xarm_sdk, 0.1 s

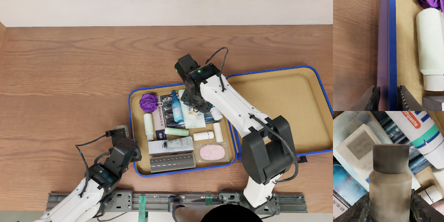R 330 -81 119, 9 -9 -99, -46 -89 3, 33. L 206 160 44, 64 -16 -75, 13 -94 31, 15. Camera 18 16 914, 34 2 -94, 1 -100 -2
right.set_servo_cartesian([330.1, -80.6, 119.0, 178.0, -7.1, -27.1])
right.set_gripper_position(298)
left.set_servo_cartesian([205.8, 159.8, 43.8, 157.8, -35.7, 21.3])
left.set_gripper_position(132)

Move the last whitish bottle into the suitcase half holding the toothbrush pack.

right.set_servo_cartesian([316.0, -49.3, 129.0, 179.8, -8.4, -18.6])
right.set_gripper_position(233)
left.set_servo_cartesian([205.7, 159.8, 43.5, 157.7, -35.6, 21.4])
left.set_gripper_position(68)
